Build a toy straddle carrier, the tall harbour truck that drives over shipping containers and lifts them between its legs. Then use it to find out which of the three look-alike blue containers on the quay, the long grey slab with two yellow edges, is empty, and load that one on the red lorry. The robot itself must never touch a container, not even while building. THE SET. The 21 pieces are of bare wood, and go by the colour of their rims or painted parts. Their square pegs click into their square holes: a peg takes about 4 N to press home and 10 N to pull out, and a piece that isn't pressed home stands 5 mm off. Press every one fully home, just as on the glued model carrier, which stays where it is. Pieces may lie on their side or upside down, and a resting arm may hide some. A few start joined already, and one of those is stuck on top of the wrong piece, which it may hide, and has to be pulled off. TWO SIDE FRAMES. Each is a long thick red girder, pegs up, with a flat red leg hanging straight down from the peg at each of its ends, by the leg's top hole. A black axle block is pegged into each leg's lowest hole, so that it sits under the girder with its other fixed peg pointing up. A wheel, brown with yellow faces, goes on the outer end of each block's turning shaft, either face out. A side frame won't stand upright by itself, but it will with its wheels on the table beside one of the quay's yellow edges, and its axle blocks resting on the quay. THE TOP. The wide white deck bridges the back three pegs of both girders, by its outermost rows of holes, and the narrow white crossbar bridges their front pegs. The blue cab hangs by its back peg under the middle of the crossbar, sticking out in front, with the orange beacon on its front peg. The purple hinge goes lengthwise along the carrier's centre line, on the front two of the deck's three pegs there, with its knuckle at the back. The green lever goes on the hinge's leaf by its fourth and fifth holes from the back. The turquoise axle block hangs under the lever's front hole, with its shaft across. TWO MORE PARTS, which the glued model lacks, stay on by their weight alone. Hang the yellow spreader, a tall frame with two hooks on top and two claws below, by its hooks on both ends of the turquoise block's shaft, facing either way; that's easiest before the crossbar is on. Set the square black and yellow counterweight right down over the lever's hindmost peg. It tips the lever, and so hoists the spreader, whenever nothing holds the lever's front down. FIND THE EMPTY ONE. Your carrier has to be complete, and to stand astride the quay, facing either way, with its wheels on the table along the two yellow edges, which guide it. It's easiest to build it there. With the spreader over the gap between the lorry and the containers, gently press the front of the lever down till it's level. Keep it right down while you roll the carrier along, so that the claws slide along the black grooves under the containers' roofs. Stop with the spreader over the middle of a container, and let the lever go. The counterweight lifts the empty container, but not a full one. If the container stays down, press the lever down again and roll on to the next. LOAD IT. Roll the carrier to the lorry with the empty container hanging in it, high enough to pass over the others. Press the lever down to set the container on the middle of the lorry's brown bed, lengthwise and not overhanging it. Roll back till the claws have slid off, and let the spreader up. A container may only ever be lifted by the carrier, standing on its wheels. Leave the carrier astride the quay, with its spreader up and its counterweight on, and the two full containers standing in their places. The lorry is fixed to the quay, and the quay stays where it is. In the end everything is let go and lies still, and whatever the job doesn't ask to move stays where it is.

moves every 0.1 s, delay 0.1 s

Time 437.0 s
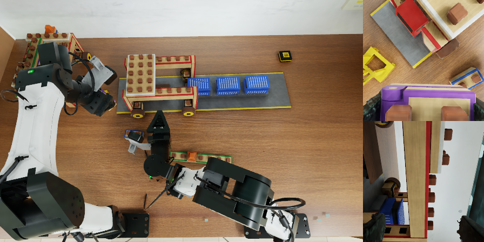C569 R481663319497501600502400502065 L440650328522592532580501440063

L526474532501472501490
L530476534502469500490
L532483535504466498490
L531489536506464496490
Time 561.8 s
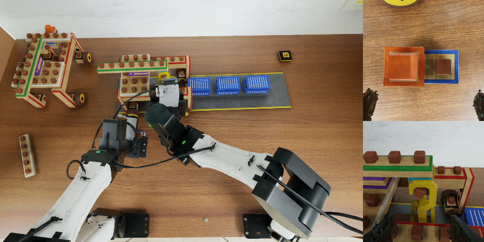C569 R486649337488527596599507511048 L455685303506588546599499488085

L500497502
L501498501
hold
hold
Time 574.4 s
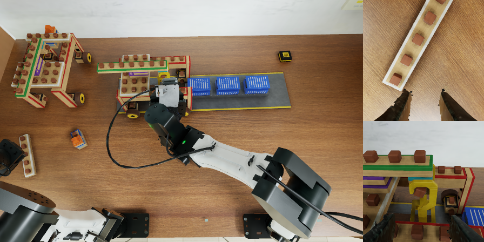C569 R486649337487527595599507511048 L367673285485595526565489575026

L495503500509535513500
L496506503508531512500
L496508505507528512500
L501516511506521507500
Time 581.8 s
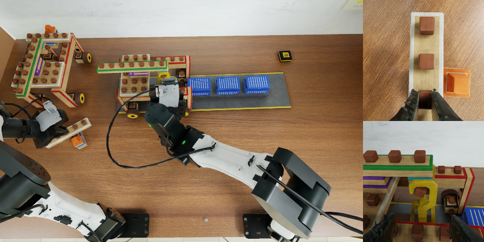C569 R486649337487527595599507511048 L399676309540588524553499415013

L505498504503502498490
L505498504503502498490
L504498503502502498490
L503499502
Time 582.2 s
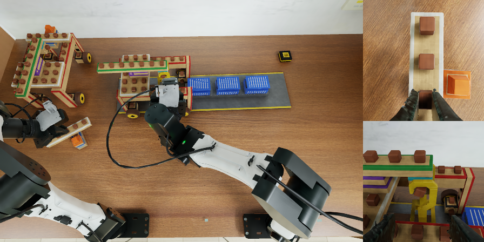C569 R486649337487527595599507511048 L399675309541587525552500415013

L502500502
L501499501
hold
hold
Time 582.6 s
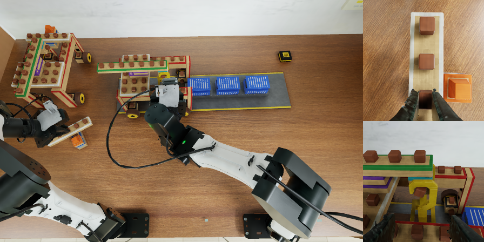C569 R486649337487527595599507511048 L400676310542587526551501414013

hold
L501500500501500501490
L502500501501501502490
L504501500501501503490
L505500499502501503490
L503498498501500503490
L501494498501500503490
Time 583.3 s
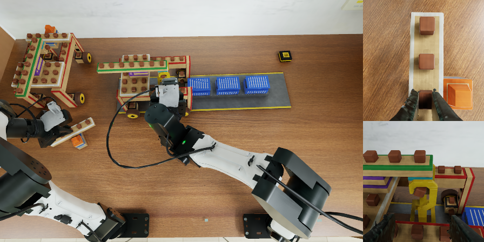C569 R486649337487527595599507511048 L402678310543587525550500413013

L499492499502500503490
L499492499502500504490
L498492500502500504490
L499491499502500503490
L499492499501500503490
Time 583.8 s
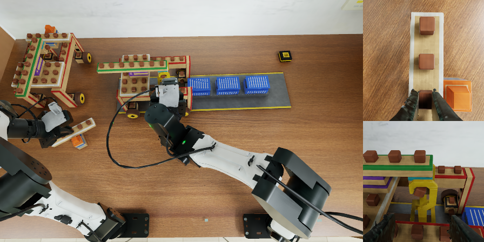C569 R486649337487527595599507511048 L402678310543587525550501413013

L499495499
L499499499
hold
hold
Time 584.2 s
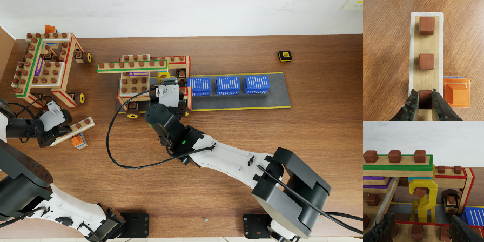C569 R486649337487527595599507511048 L401676310541588526549503413013

hold
hold
L500501500
L500503499
L500504499499499499490
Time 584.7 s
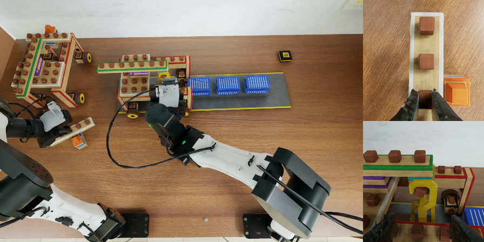C569 R486649337487527595599507511048 L401676309540588526549503413013

L500505499
L499505500
L499506500
L500507500498499498490
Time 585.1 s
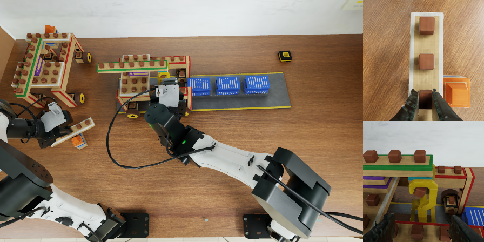C569 R486649337487527595599507511048 L401676309540588526549503413013

L500508499498499498490
L500508500
L500509499498500498490
L500509499498500498490
L500510499497500498490
L500511499497500497490
L500511500497500497490
L500512500498500497490
L499512501498500498490
L500512500498500497490
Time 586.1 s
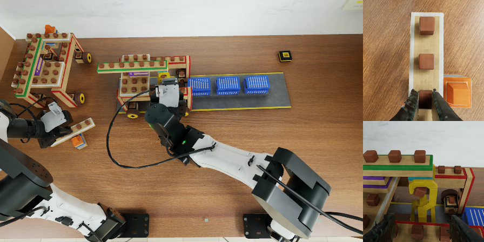C569 R486649337487527595599507511048 L401677309540588526549503413013

L500513500497500497490
L500513500497500497490
L500512500497500497490
L500511500498500497490
L500510500498500498490
L499508501
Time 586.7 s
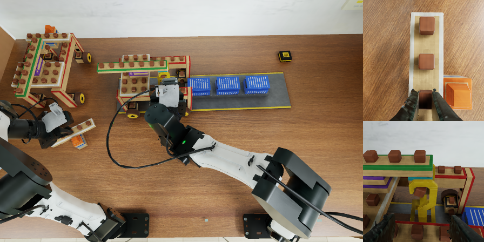C569 R486649337487527595599507511048 L401679309542588524549500413013

L499504501
hold
hold
hold
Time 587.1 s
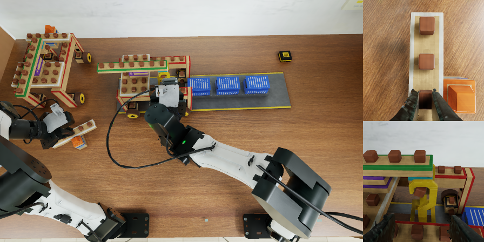C569 R486649337487527595599507511048 L401680309542588523549499413013

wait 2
L499507498499500501490
L499515494498501501490
L499519490495501502490
L500524486492502502490
L499524484491502502490
